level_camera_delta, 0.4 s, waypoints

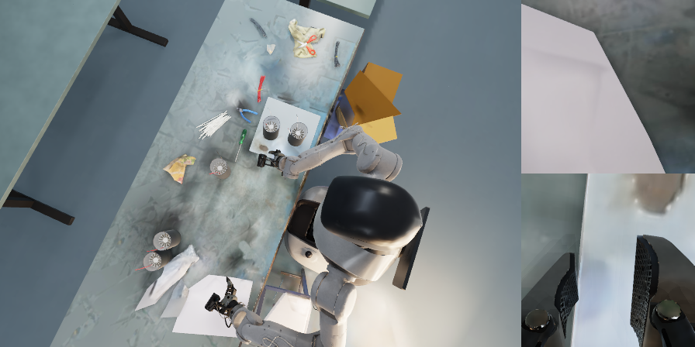R 52 1406 325, -39 82 42, 18 -38 91, 28. L -212 1275 -360, -64 65 42, 55 0 84, 120. Camera 1424, -1 99 16, 100 1 0

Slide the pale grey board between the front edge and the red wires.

R508501520502503499498 L500500500500500500501
